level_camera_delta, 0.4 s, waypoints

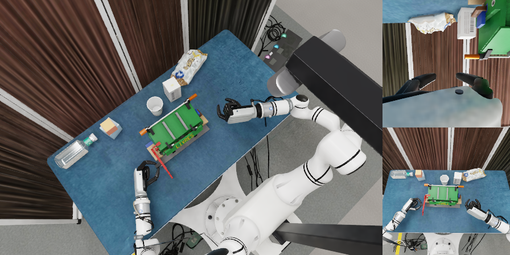R 129 985 454, -59 28 76, -79 0 -62, 33, tips -9 73 130, -9 128 136, -15 88 81, -33 87 76, -52 92 73. L -139 1081 211, 79 1 61, -61 0 79, 13, tips -7 80 135, -5 118 142, 6 89 89, 23 90 84, 42 97 82. Camera 1201, 0 94 33, 100 0 0

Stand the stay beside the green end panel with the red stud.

R500500500500500500499t500500500i500500500 L504499504501499500487t500500500m500500500l500500500
